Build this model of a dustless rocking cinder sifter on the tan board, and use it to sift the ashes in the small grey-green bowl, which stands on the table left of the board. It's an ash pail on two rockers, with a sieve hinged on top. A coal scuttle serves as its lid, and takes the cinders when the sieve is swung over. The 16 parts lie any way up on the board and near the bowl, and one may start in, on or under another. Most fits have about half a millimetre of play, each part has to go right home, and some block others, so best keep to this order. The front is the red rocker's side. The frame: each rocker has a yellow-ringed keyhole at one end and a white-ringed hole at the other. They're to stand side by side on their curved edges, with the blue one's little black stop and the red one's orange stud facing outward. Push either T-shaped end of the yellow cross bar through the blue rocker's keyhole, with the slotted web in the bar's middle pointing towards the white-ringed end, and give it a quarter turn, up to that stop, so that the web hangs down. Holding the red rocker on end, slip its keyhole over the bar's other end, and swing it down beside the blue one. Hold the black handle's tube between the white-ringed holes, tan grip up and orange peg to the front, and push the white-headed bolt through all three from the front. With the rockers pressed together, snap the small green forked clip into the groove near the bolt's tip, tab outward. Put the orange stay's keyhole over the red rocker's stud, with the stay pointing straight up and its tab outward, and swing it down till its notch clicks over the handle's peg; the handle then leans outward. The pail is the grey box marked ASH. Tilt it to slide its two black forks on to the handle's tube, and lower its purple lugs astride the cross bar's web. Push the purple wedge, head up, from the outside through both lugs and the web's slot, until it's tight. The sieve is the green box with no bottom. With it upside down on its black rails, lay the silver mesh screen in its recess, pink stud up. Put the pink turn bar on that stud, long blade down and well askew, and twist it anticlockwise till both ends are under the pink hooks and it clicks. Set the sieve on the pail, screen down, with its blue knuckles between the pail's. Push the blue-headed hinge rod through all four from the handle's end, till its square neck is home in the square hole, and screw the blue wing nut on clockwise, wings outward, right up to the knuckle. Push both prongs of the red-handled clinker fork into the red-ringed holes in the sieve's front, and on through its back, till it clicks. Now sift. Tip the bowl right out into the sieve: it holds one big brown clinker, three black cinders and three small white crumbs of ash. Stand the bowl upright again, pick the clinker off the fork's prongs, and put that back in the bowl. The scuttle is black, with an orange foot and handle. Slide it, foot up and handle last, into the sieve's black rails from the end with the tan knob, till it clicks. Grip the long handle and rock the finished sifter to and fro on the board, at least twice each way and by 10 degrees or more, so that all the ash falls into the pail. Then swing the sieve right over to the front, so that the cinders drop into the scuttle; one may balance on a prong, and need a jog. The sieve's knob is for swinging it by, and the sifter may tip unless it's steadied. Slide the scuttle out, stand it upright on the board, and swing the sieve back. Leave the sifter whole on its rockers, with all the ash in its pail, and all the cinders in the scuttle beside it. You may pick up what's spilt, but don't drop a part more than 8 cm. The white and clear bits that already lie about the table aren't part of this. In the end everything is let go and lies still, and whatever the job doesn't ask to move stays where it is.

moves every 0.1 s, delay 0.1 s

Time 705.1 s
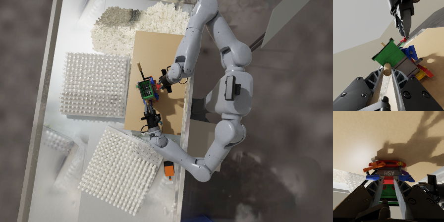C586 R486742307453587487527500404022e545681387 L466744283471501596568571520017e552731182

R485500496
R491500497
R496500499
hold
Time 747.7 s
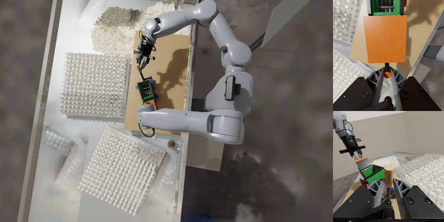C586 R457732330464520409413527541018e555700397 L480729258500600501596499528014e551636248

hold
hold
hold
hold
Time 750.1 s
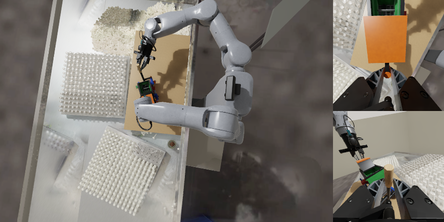C586 R457732330463521409413527541018e555699397 L477730267500600503596499527014e548639251

L499500505
hold
hold
hold
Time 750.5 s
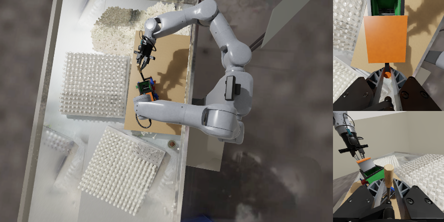C586 R457732330463521409413527541018e555699397 L476730269500600503596499527014e547639253

L498500507
L496500513
L495500516
L495500516
L495500516500500499490
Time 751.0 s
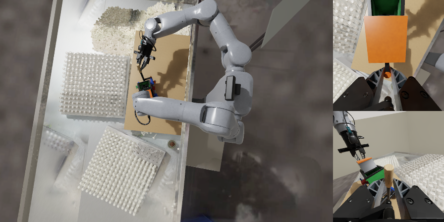C586 R457732330463521409413527541018e555699397 L475730274500600502596499527014e545641255

L495500517
L495500516e491506499
L496500516e491506498
L497501514
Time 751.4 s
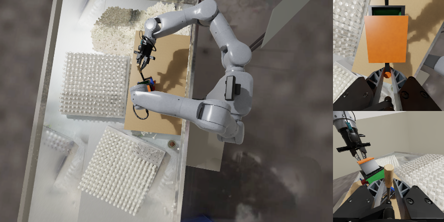C586 R457732330463521409413527541018e555699397 L473729280501600502596499527014e543643257

L497501511
L499501506
L500501502
hold
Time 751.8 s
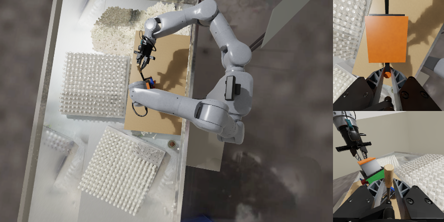C586 R457732330463521409413527541018e555699397 L472729283501600502596499527014e541644257

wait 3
L500501503
L499501505
L500501504
L501501503
L501501502
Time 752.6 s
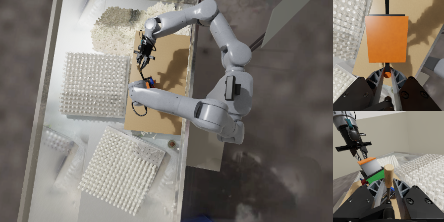C586 R457732330463521409413527542018e555699397 L471729283501600502596499527014e541645257

L501501502
L501501502
L501501502
L501501502
L501501502
L501501502
L501501502
L501501502
L501501502
L501501502
L501501502500500500518
L501501502500500500518
L501501502500501500514
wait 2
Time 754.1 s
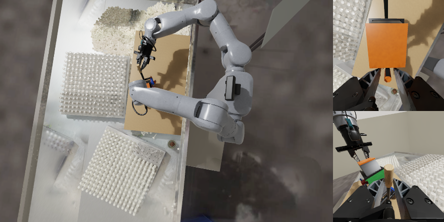C586 R457732330464520409413527541018e555699397 L472729285501600503596498527030e541645258

L499500498
L499500498
hold
L499499498
L499499498
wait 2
L499488499
L499478499
L497463492503498500500
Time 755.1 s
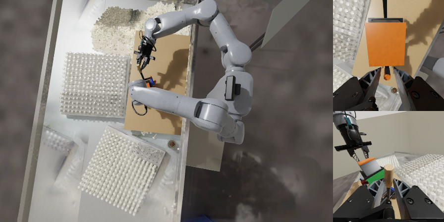C586 R457732330464521409413527541018e555700397 L472727284502600502596498526030e541644257

L497455484506497499500
R497506510493500498490 L494465464519492497500e500489443
R495512519487500495490 L493480450531487495500e497494415
R492520523484501494490 L496496447537485492500
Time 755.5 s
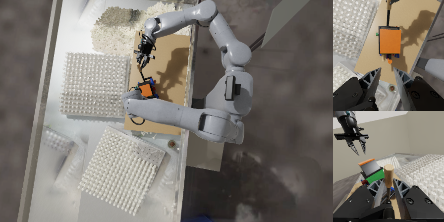C586 R457733332464515408413531539018e554702396 L471714275505598520594489532030e542642244

R491522522483500495490 L498505455537485492500
R492520518486500496490 L499517464537485491500
R493517513489501496490 L500524470537485491500
R498503498500501500490 L501534480537486491500e497549432
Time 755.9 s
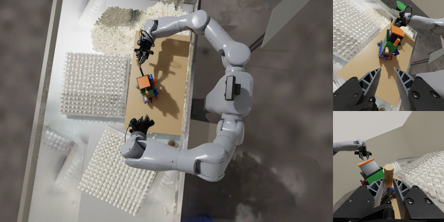C586 R454739341465497406416545530018e548710392 L470716259505573568584460536030e540650212

R503492486511500503490 L501540486537486491500e497558439
R509479474519499506490 L503543497534487491500
R512474468522499507490 L503545502529489492500
R514471464523499508490 L504536506520493494500
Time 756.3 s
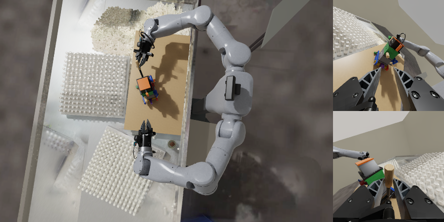C586 R455735335463511408415535539018e552704395 L469731255496532595573437525030e538669192

R515470461523498508490 L504529506513495495500
R514474465519498506490 L502513505506498498500
R512478470515498506490 L502505502e503509494
R508487483508499504490e504495501 Le504505494
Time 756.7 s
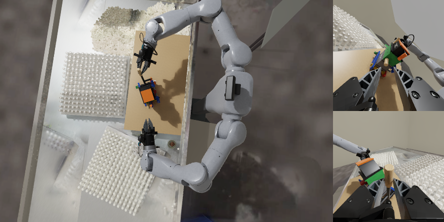C586 R459727322461535415412515546018e557694398 L470740257492518598569430519030e535680189

R504492492502499502490
R498505509494500498490
R494512520488500496490
R490521531482500494490
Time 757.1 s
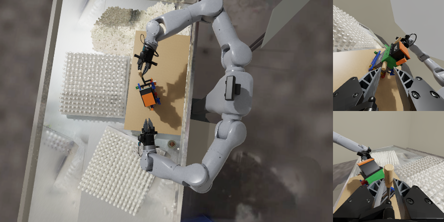C586 R460725321462534414412514545018e558694398 L470740257491517598569430518030e536681187

R488527537478500493490
R487531537477501492490
R487532534477501492490 Le504505495
R489526526481501494490 Le504505495
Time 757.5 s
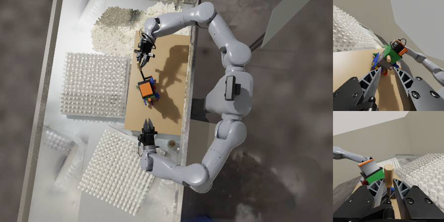C586 R456734335465510407414536536018e553704396 L470740257492517598569430518030e536681187

R491523519485501495490
R495513509492500497490
R497507502
R501495491506500502490
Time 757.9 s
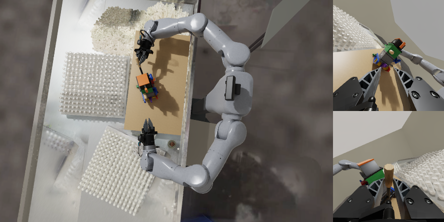C586 R454741342464495407417547529018e547713390 L470740257491517598569430518030e537682186

R504488483512500504490
R509479474518499506490
R512474469522499507490
R514471464524499508490
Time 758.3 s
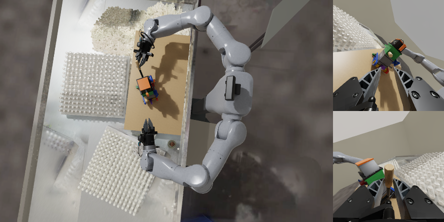C586 R455736335463511408415535538018e552705395 L470740257491517598569430518030e537682186

R515470462524499508490 Le503504496
R514474466519499507490e512481506 Le504505495
R512478470515498506490e506487502
R507487482508498503490
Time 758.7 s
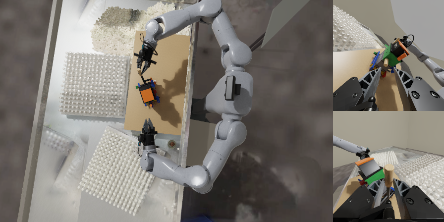C586 R459727322461536415413514546018e558695399 L470740257491517598569430518030e537683185

R504492491502498502490
R501497497
R501498498
R501498498
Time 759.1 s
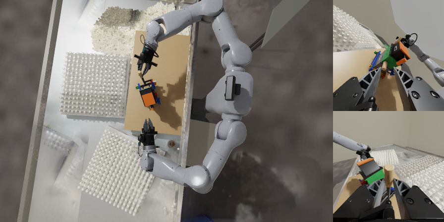C586 R460724319461539416412511546018e558693399 L470740257491517598569430518030e537684185

R501499498
hold
hold
hold
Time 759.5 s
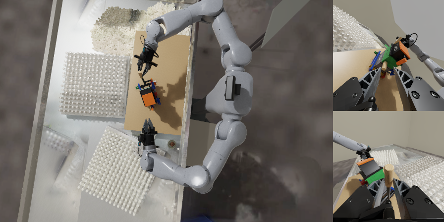C586 R460724319461539416412511546018e558693399 L470740257491517598569430518030e537684185

hold
hold
hold
hold
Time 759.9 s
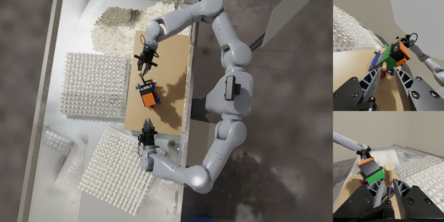C586 R461724319461539416412510545018e558693399 L470740257491517598569430518030e537684185

hold
hold
hold
R497506511494500498490
R494512521488500496490
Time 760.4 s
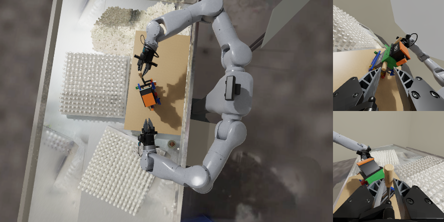C586 R461724319462537415411511545018e558694399 L470740257491517598569430518030e537684185

R488524534483501493490
R486529539479502492490
R485532539477502492490
R486533537478502492490
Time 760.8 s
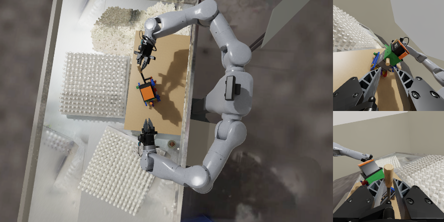C586 R458731331465516408413530538018e554702397 L470740257491517598569430518030e537684185

R488528529481501493490
R490525522485501494490
R494515511492501497490
R496508503
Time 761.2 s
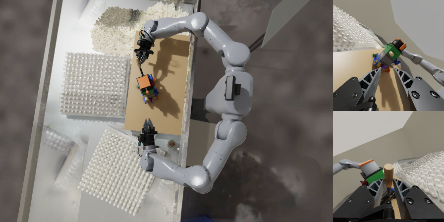C586 R454740342465495406416546529018e547713390 L470740257491517598569430518030e537684185

R499504500
R499503500
R499503500
R499503500
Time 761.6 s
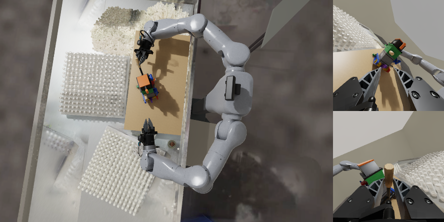C586 R454740342465493407416546529018e546715389 L470740257491517598569430518030e537684185

R499503500
R499503500
R499503500
R499503500
